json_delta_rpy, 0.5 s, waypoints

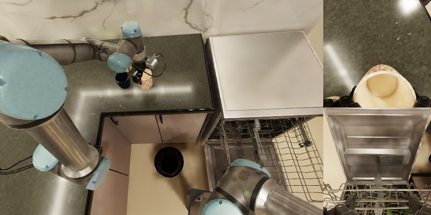R 95 -733 644, 56 21 -80, -34 94 1, 88. L 505 166 919, 0 0 -100, -98 18 0, 80. Camera 33 -155 1662, 40 21 -89, 33 -94 -7

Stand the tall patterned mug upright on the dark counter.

{"right": {"position": {"x": 0.0, "y": 0.0, "z": -6.0}, "rotation": {"roll": -0.7, "pitch": 0.1, "yaw": 0.3}, "grip": 0.54}, "left": {"position": {"x": -0.2, "y": -0.1, "z": -0.4}, "rotation": {"roll": 0.2, "pitch": -0.4, "yaw": 0.2}, "grip": 1.00}}
